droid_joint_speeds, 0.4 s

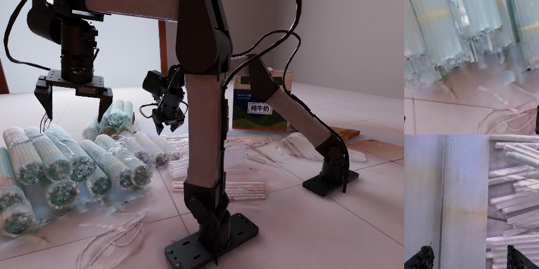R joints 40 141 134 -59 20 37, 469 105 94, 50 -3 -86, -3 -100 2, 53. L joints 35 90 98 -80 2 46, 271 408 241, 27 15 -95, -17 -96 -20, 93. Camera -311 456 383, 78 -52 -34, -55 -83 0

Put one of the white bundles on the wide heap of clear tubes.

[0.00, 0.04, -0.02, 0.06, 0.01, -0.01, 0.42, 0.00, 0.00, 0.00, 0.00, 0.00, 0.00, 0.00]
